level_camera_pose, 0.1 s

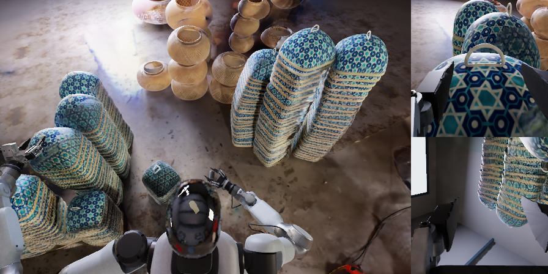R 14 1286 593, -80 1 61, -60 14 -79, 59. L -744 826 538, -4 28 96, 99 -10 7, 65. Camera 1604, 0 83 55, 100 0 0
R504821398420501561440514421059 L314706385496528596599490507065

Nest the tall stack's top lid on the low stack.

R504821398420501561440514421060 L313709390496528596599490507064
